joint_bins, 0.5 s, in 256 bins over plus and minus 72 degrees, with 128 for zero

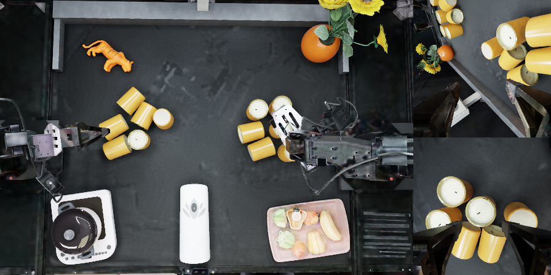R joints -2 -10 39 -16 64 154, 60 -211 98, 24 -6 -97, -81 -56 -16, 54. L joints 11 -57 72 -1 18 102, 48 231 168, 16 -81 -56, 5 57 -82, 55. Camera -9 6 856, 7 -3 -100, 0 -100 3

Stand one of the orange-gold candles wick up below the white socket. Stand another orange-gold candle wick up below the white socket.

123 130 133 156 107 126 255 131 137 124 133 140 156 255
